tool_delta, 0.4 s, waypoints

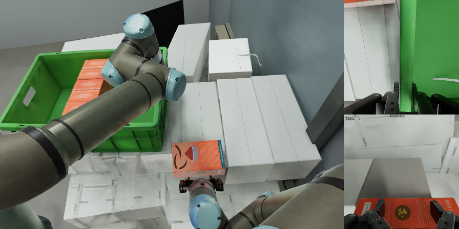R 20 839 327, -1 80 60, -100 0 -1, 74. L -104 653 636, 6 97 25, -100 5 8, 20. Camera 874, -8 80 60, 100 10 0

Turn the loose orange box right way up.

R527500543500489499499 L505496520496501501485
